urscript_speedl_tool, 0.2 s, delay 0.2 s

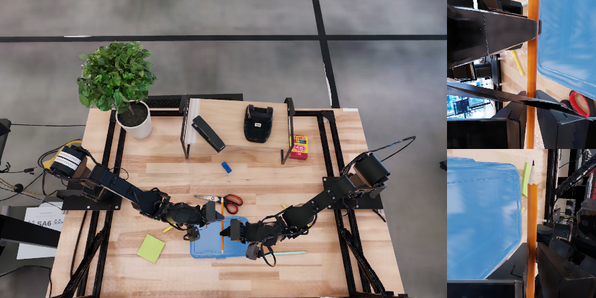R 14 926 126, -89 45 0, -45 -89 0, 6. L -3 926 180, 89 46 1, -46 89 0, 6. Camera 1051, 1 91 42, 100 -1 0

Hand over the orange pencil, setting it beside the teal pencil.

speedl(in_tool([0.000, 0.000, 0.000, 0.00, 0.00, 0.00]), a=5) # right
rq_move(255) # right
speedl(in_tool([0.000, 0.000, 0.000, 0.00, 0.00, 0.00]), a=5) # left
rq_move(158) # left
